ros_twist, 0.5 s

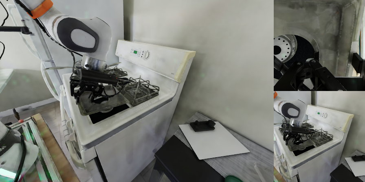R 281 -5 57, -37 11 -92, -90 23 38, 59. Camera 151 -411 353, 68 51 -53, 62 -78 5

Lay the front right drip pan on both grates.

twist: {linear: {x: 0.086, y: -0.017, z: 0.105}, angular: {x: -0.05, y: -0.18, z: 0.01}}
gripper: {position: 0.019}
